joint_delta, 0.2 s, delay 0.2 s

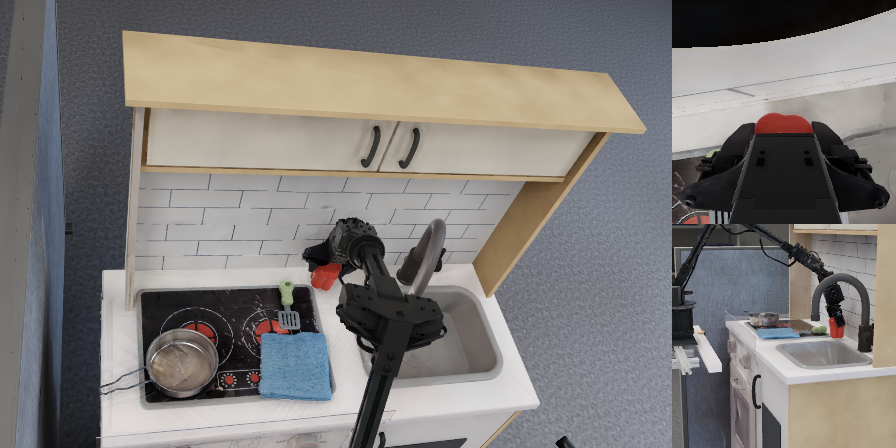R joints -13 30 2 6 37 -11, 426 -92 50, 35 -4 -94, -12 -99 0, 43. Camera -208 241 896, 62 -31 -72, -18 -95 25

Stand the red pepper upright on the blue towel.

R503455522498528501494
